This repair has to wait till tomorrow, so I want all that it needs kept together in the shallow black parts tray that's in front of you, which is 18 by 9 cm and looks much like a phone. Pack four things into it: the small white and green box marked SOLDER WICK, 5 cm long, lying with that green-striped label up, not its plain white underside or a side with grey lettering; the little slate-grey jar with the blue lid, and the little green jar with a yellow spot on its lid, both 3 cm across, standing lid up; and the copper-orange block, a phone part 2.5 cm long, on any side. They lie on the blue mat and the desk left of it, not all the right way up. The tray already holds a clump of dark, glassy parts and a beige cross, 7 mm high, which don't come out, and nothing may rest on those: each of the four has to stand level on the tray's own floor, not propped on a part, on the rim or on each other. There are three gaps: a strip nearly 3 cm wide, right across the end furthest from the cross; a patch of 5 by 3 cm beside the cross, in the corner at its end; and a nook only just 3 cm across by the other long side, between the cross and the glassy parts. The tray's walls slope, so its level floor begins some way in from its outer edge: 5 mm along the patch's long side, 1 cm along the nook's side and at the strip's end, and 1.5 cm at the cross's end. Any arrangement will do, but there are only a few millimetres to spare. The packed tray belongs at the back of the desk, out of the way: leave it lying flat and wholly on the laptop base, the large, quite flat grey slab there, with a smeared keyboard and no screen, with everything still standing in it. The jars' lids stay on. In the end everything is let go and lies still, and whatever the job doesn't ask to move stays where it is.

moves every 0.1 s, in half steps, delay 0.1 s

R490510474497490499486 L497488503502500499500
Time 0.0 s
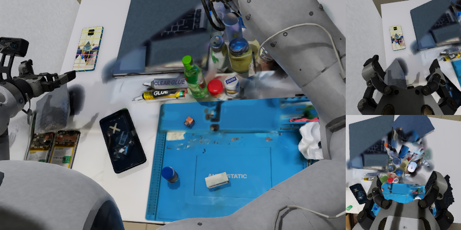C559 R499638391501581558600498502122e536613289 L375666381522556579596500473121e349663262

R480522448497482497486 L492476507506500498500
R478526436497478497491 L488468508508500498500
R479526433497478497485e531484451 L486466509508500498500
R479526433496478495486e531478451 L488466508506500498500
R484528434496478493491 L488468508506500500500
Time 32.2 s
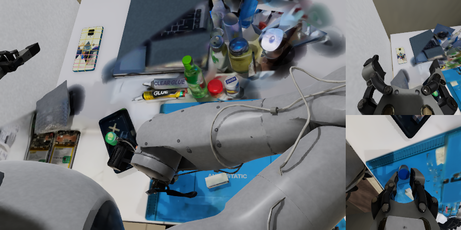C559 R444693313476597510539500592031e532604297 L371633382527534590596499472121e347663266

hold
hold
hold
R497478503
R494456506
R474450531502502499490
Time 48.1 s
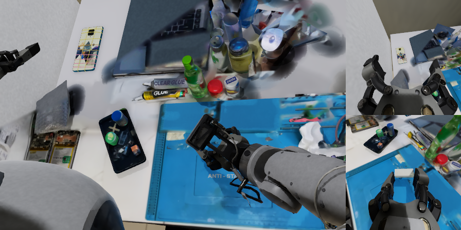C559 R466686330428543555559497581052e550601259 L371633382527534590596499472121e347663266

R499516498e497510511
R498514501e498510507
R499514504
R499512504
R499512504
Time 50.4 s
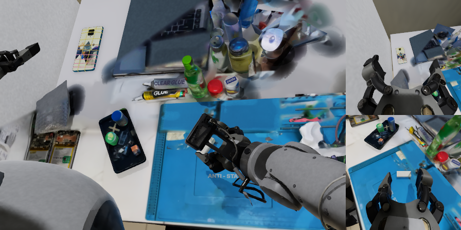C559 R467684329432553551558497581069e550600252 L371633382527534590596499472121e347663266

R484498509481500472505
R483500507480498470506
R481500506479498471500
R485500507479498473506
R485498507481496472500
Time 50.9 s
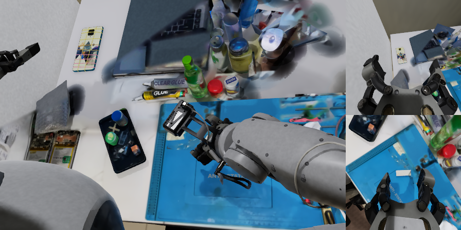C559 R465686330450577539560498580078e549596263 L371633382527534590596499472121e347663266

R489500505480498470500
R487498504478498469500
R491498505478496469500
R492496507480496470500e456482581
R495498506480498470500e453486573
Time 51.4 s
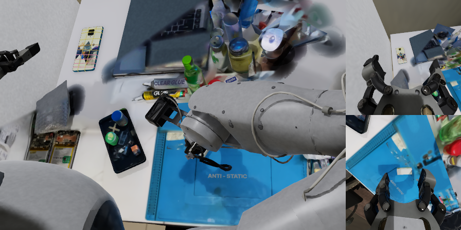C559 R464686331473594521559499580081e541589284 L371633382527534590596499472121e347663266

R494498502479498471500
R496496501479498471505
R497496503479498471505
R499494503478498469500
R499494503478498469500
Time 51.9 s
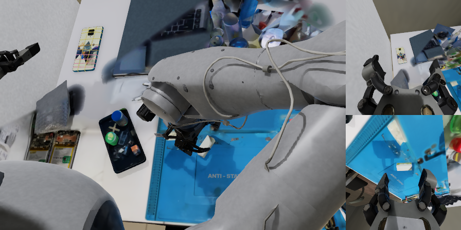C559 R464686331499600501560500580085e528585301 L371633382527534590596499472121e347663266

R499494503479500471500
R501496502479500471500
R499498503488498483500
R497500503496498495500
hold
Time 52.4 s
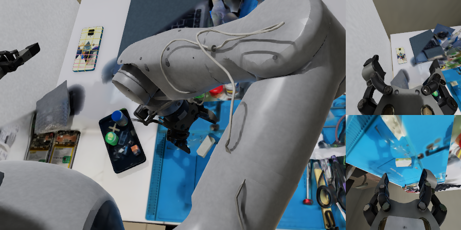C559 R464685331519597486560500580085e513584311 L371633382527534590596499472121e347663266

hold
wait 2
R501518497496498493500
R501534497492498488500
R503540495489498485492
R503536495490498486492e447504525
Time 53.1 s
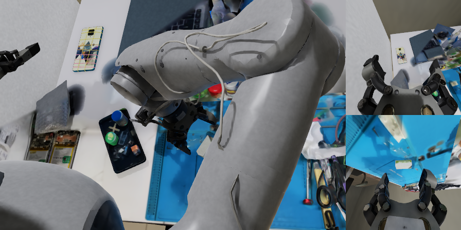C559 R464689331524595482559500581084e509585314 L371633382527534590596499472121e347663266

R503530497493498490495e451496519
R507516502498498492500
R504512501498500494495
R504514499496500495495
R505518496496500493500e468496510
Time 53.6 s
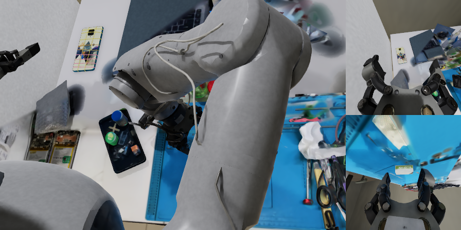C559 R464694331530593478558500581076e501587317 L371633382527534590596499472121e347663266

R506516498496500493500e463492509
R507514502498498492500
R505512503
R504508499499500496466
R506504498499500498466e482488503
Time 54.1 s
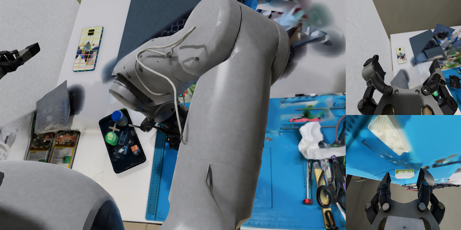C559 R464697330534591476558500581068e495587319 L371633382527534590596499472121e347663266

R504502499499500498477e484488503
R507502502501498497489
R504502501499500498490
R506502500499500498490
R504502501
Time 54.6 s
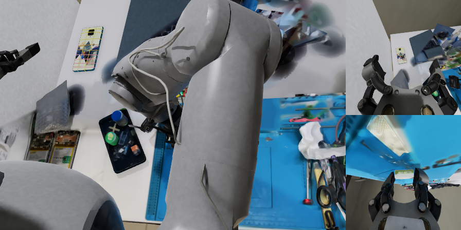C559 R464697330535591475558500581051e493585319 L371633382527534590596499472121e347663266

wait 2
R502480499501500502490
R502456499
R499452504507500508490
R494460506513500515490
R497476505517500522490
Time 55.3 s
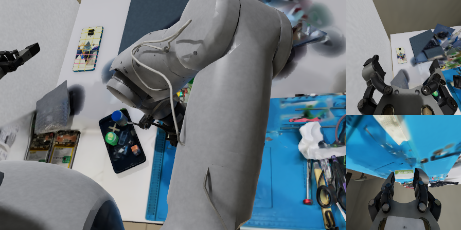C559 R465691330532592478558500582051e497580317 L371633382527534590596499472121e347663266

R495484506519500528490e563466468
R497490503522500531490e570474462
R503492501521500529490
R504494499520502530490
R503494501522502531490
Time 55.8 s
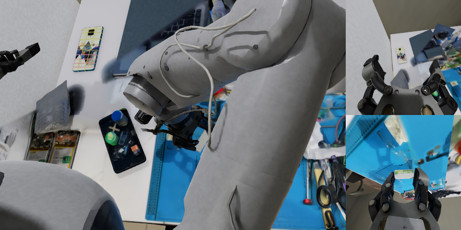C559 R463689331508600496556499583051e513575309 L371633382527534590596499472121e347663266

R504494499522502531490
R503494497520502530490
R502496499520502530490
R500496500522502531490
R502496499520502531490
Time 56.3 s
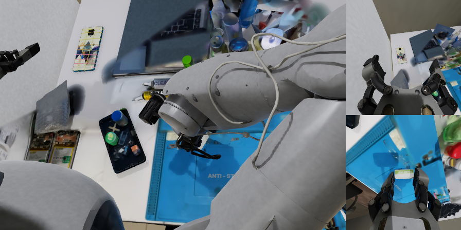C559 R463687332481597516556497582051e530577296 L371633382527534590596499472121e347663266

R503496497520502530490
R504496501520502530490e556542424
R502496499520502531490e552546423
R502498499520502531490
R503500497520502530490
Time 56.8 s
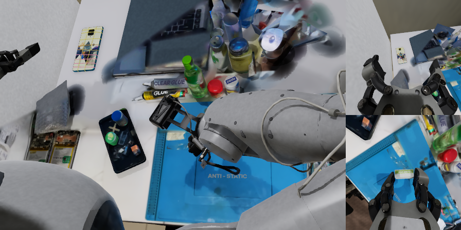C559 R463686333456583534556496583051e543585279 L371633382527534590596499472121e347663266

R504500499520502530490
R506500500520502530490
R506500500520502530490
R506502500520502530490
R506508500516502526490
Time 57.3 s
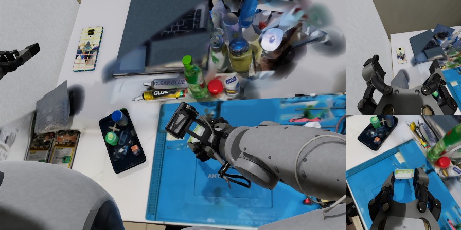C559 R462684333436559548557495582051e548593268 L371633382527534590596499472121e347663266

R508514498513502523490
R506520498512500517490
R503524501508500512490
R501518502504500505490
R499514503
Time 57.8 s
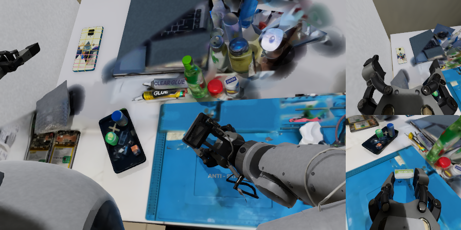C559 R463688332427542554558496581051e548598269 L371633382527534590596499472121e347663266

R500510506
R500512506
R500512506503500501490
R499512504
R499510504
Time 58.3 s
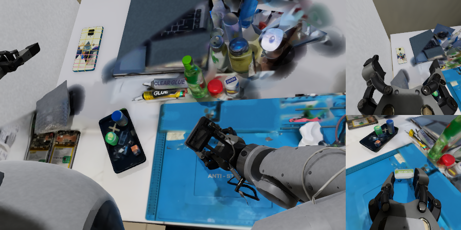C559 R463691332427541554558495581051e547600272 L371633382527534590596499472121e347663266

R499504504500500500517
R500498506501500502517
R500498506503500501513
R500498506
R499498504
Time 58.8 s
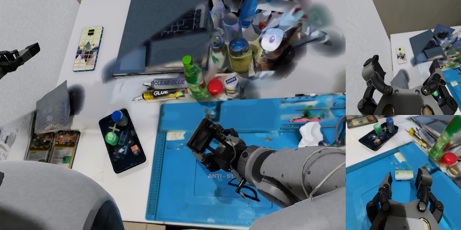C559 R463692332427541554558496581066e546601274 L371633382527534590596499472121e347663266

R499498504
hold
hold
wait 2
R505474496
R512450492
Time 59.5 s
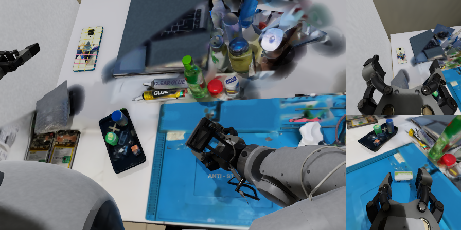C559 R463691333426541554557495582066e546601272 L371633382527534590596499472121e347663266

R515448493496502495500
R511458496493504490500
R504472501486502483505
R501488502482502476505
R495494504479500471506
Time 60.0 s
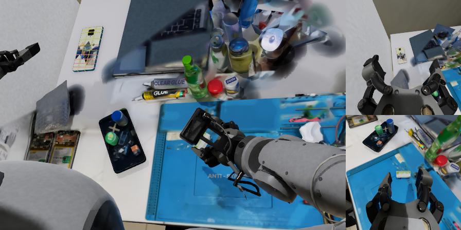C559 R465684331432553551558496582069e549596261 L371633382527534590596499472121e347663266

R492498500479500471500
R491496505480498470505e489472545
R490500503478496469500
R490500503478496469506
R490500501478496469500
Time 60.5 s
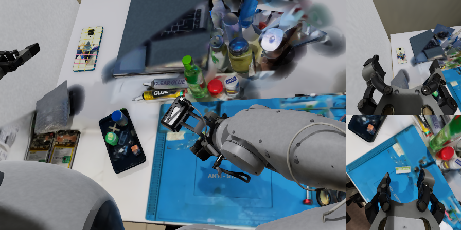C559 R465685332451579537558498581076e547589270 L371633382527534590596499472121e347663266

R490500503478496469505
R491502505478496469500
R493502504480498469505
R492504502478498469500
R492504502478496469506
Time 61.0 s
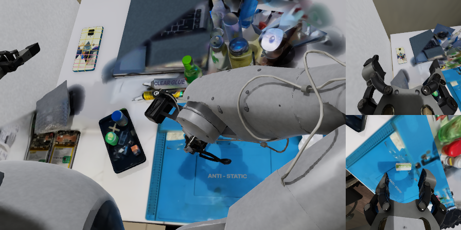C559 R464686332476595518558500581083e536580289 L371633382527534590596499472121e347663266

R494504506478496469500
R493502504488498481500e460500542
R493502504498498494500e488508514
hold
hold
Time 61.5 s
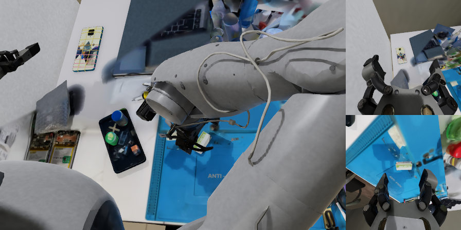C559 R463687332492599506557500582088e526578301 L371633382527534590596499472121e347663266

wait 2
R502514499500500500493
R502524499500500500493
R503528497497500499495
R503518497
R503516497499500498493
